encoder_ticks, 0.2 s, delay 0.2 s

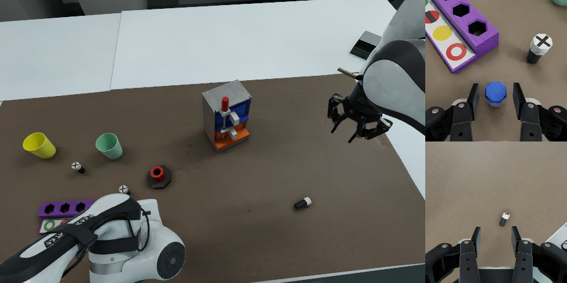R joints 10 -19 -6 -119 -1 97 56, 440 -373 294, -6 -1 -100, -76 -64 5, 44. L joints -10 -15 -41 -157 50 130 -134, 350 255 49, 46 53 -71, 76 -65 0, 44. Camera 145 -5 810, 51 -5 -86, -10 -99 0
2161,1832,1982,692,2033,3149,2688,44,1932,1879,1579,258,2615,3528,524,44

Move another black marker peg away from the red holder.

2161,1832,1982,692,2033,3149,2688,44,1857,1782,1651,256,2443,3528,711,43
